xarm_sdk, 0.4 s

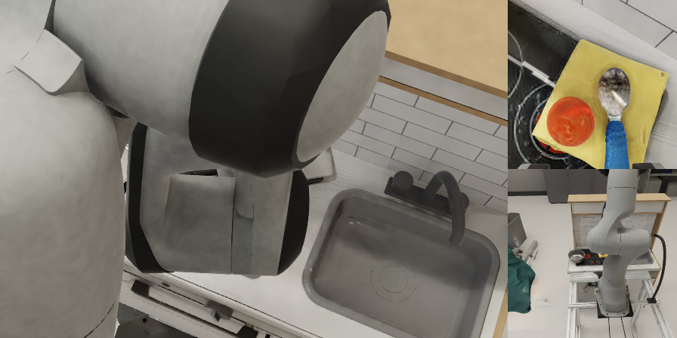R 364 -20 70, 15 6 -99, 53 -84 3, 46. Camera 57 -149 886, 37 16 -91, 39 -92 0
arm.set_servo_cartesian([363.9, -19.9, 69.6, 178.3, -8.9, 32.6])
arm.set_gripper_position(504)

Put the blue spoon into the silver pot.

arm.set_servo_cartesian([339.4, -58.3, 93.2, 180.2, -9.5, 32.8])
arm.set_gripper_position(365)
